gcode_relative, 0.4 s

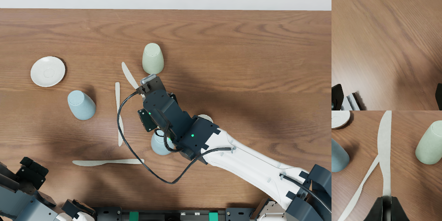R 313 78 180, 65 44 -62, 53 -85 -5, 10. L 99 410 160, 36 58 -73, 85 -53 1, 90. Camera 28 35 899, 34 -1 -94, 0 -100 1

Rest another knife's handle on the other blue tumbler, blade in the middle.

T1 G91 G1 X0.1 Y-0.4 Z-0.6 A-0.3 B0.1 C-0.2 S0.0
T2 G91 G1 X0.0 Y0.0 Z0.0 A0.0 B0.0 C0.0 S90.3
